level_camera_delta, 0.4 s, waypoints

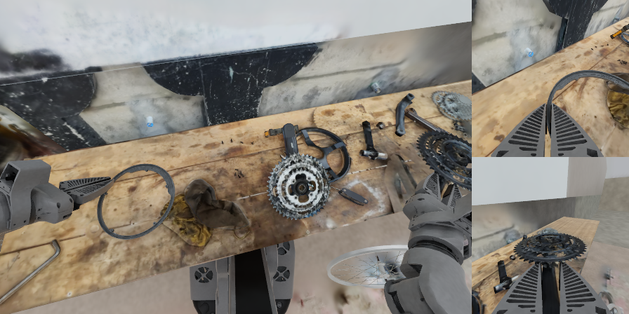R 504 464 179, 67 34 66, 71 0 -71, 33. L -340 549 205, 37 74 57, 88 -8 -47, 7. Camera 608, 2 89 46, 100 -2 0

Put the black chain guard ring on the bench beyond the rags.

R462491506500484500467 L525467539500497501493
